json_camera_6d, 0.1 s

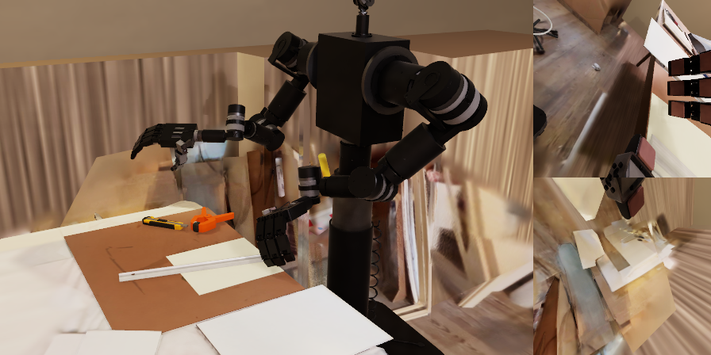R -398 -55 2321, -61 76 -21, -56 -24 79, 117, tips -38 84 166, 68 210 227, 64 238 202, 63 257 170. L 28 245 1819, -76 64 -7, -29 -25 92, 76, tips -24 -97 159, -11 -174 183, -16 -199 160, -17 -215 129. Base. Camera 878, 0 -94 -34
{"right": {"position": [-0.398, -0.055, 2.321], "rotation": [-0.551, -0.605, -0.575, -0.564, -0.237, 0.791], "gripper": 0.117, "thumb": [-0.038, 0.084, 0.166], "index": [0.068, 0.210, 0.227], "middle": [0.064, 0.238, 0.202], "ring": [0.063, 0.257, 0.170]}, "left": {"position": [0.028, 0.245, 1.819], "rotation": [-0.575, -0.723, -0.383, -0.295, -0.254, 0.921], "gripper": 0.076, "thumb": [-0.024, -0.097, 0.159], "index": [-0.011, -0.174, 0.183], "middle": [-0.016, -0.199, 0.160], "ring": [-0.017, -0.215, 0.129]}, "base": [0.000, 0.000, 0.000]}

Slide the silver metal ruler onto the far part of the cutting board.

{"right": {"position": [-0.398, -0.056, 2.321], "rotation": [-0.552, -0.605, -0.575, -0.564, -0.237, 0.791], "gripper": 0.117, "thumb": [-0.037, 0.084, 0.167], "index": [0.068, 0.210, 0.227], "middle": [0.065, 0.238, 0.202], "ring": [0.063, 0.257, 0.170]}, "left": {"position": [0.021, 0.249, 1.815], "rotation": [-0.577, -0.722, -0.382, -0.294, -0.253, 0.922], "gripper": 0.075, "thumb": [-0.025, -0.097, 0.159], "index": [-0.011, -0.174, 0.183], "middle": [-0.016, -0.199, 0.159], "ring": [-0.017, -0.216, 0.129]}, "base": [0.000, 0.000, -0.001]}
